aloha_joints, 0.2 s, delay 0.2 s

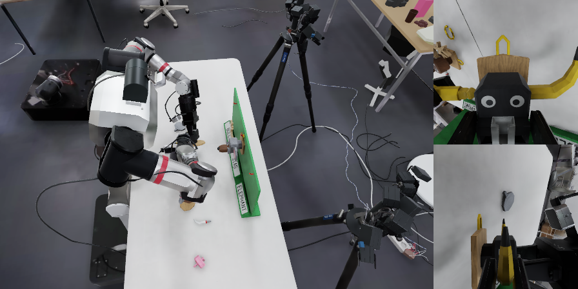R joints -76 -30 110 -101 32 18 -95, 169 136 143, -2 82 -57, -7 57 82, 16. L joints -8 65 -30 -109 85 43 -84, 215 208 128, 6 -58 -81, 32 78 -53, 56. Camera 231 -695 1285, 7 57 -82, 99 -13 0
[-0.147, 1.131, -0.517, -1.910, 1.490, 0.752, -1.471, 0.64, -1.326, -0.516, 1.915, -1.757, 0.563, 0.316, -1.658, 0.18]

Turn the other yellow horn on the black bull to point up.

[-0.147, 1.131, -0.517, -1.910, 1.490, 0.752, -1.471, 0.17, -1.300, -0.502, 1.887, -1.725, 0.510, 0.297, -1.730, 0.00]
